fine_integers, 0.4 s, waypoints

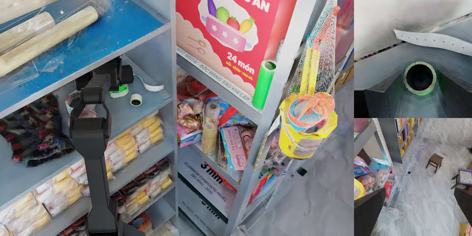R 357 -315 622, 74 -3 -67, -5 -100 -1, 86. L 428 609 369, 37 62 -69, 74 -65 -18, 42. Camera -193 -1 1209, 55 28 -79, 45 -89 0
35662,-31497,62208,28617,-709,12614,8600,42811,60945,36905,-23366,-9545,-8590,4216

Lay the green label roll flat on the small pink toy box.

35661,-31516,62211,28605,-695,12628,8600,42787,60934,36919,-23385,-9535,-8557,2764
